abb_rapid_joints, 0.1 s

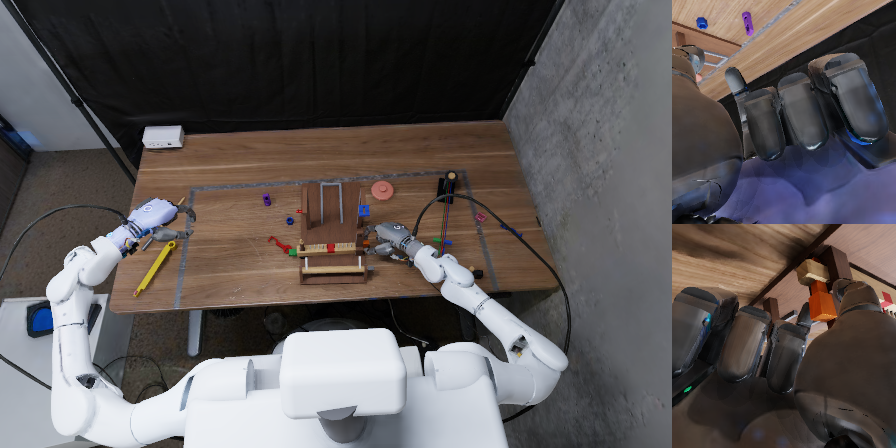R joints -60 -59 -26 -112 -15 -3 7, 490 -115 63, 3 47 -88, -100 -1 -4, 25, tips -60 -149 236, -57 -179 235, -27 -148 136, -6 -149 133, 15 -156 127. L joints 82 66 -34 -89 8 -47 -27, 470 396 270, 18 -38 -91, 96 -12 24, 22, tips -53 156 228, -51 185 228, -23 156 128, -5 159 123, 14 165 116. Camera -113 17 1304, 48 -2 -87, -4 -100 0
T_ROB_R: MoveAbsJ [-59.7,-59.5,-26.5,-111.9,-14.7,-2.9,6.9], vmax, fine, tool0;
T_ROB_R: g_MoveTo 24.6;
T_ROB_R: Set_thumb [-59.8,-148.9,235.5];
T_ROB_R: Set_index [-56.5,-179.4,235.1];
T_ROB_R: Set_middle [-27.1,-148.3,136.4];
T_ROB_R: Set_ring [-5.8,-149.4,133.4];
T_ROB_R: Set_little [15.1,-155.8,127.4];
T_ROB_L: MoveAbsJ [81.8,65.9,-33.8,-88.5,8.3,-47.2,-26.6], vmax, fine, tool0;
T_ROB_L: g_MoveTo 21.6;
T_ROB_L: Set_thumb [-52.6,156.3,227.6];
T_ROB_L: Set_index [-51.5,185.2,227.6];
T_ROB_L: Set_middle [-22.9,156.3,128.2];
T_ROB_L: Set_ring [-4.6,158.9,123.4];
T_ROB_L: Set_little [13.6,165.1,116.2];

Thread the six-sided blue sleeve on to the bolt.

T_ROB_R: MoveAbsJ [-61.1,-62.0,-23.7,-114.3,-12.6,-3.3,7.4], vmax, fine, tool0;
T_ROB_R: g_MoveTo 26.2;
T_ROB_R: Set_thumb [-59.5,-149.4,235.4];
T_ROB_R: Set_index [-56.3,-178.8,234.9];
T_ROB_R: Set_middle [-27.1,-148.2,136.5];
T_ROB_L: MoveAbsJ [80.5,66.6,-28.6,-93.6,8.1,-38.5,-26.1], vmax, fine, tool0;
T_ROB_L: g_MoveTo 24.3;
T_ROB_L: Set_thumb [-52.5,156.6,227.5];
T_ROB_L: Set_index [-51.2,184.6,227.4];
T_ROB_L: Set_ring [-4.5,158.7,123.6];
